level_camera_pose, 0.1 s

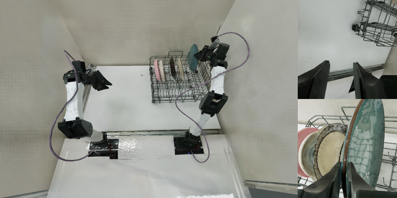R 358 602 739, -40 24 88, 89 33 31, 7. L -258 654 492, 45 71 54, 69 -66 29, 32. Camera 952, 1 86 51, 100 -2 0
R590651435460524588589533531007 L436664373545571554569434529032

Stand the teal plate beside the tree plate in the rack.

R589650437456519588586538535000
